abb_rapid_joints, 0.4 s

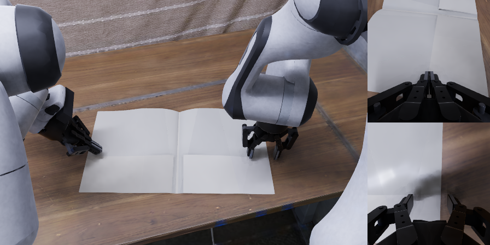R joints 5 18 -8 -147 24 165 -53, 440 -291 25, 2 6 -100, -29 -95 -7, 55. L joints -4 36 4 -112 -55 125 95, 564 124 40, -10 -65 -76, -99 15 1, 1. Camera -217 112 855, 69 -20 -70, -28 -96 0
T_ROB_R: MoveAbsJ [5.2,18.1,-8.1,-147.2,23.7,165.0,-53.5], vmax, fine, tool0;
T_ROB_R: g_MoveTo 54.9;
T_ROB_L: MoveAbsJ [-4.1,36.3,3.9,-111.7,-55.3,124.8,95.1], vmax, fine, tool0;
T_ROB_L: g_MoveTo 1.4;

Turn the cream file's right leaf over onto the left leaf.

T_ROB_R: MoveAbsJ [4.0,20.3,-6.7,-146.4,25.1,166.5,-54.8], vmax, fine, tool0;
T_ROB_R: g_MoveTo 55.0;
T_ROB_L: MoveAbsJ [-4.2,37.7,3.7,-111.2,-56.0,126.0,96.0], vmax, fine, tool0;
T_ROB_L: g_MoveTo 0.3;
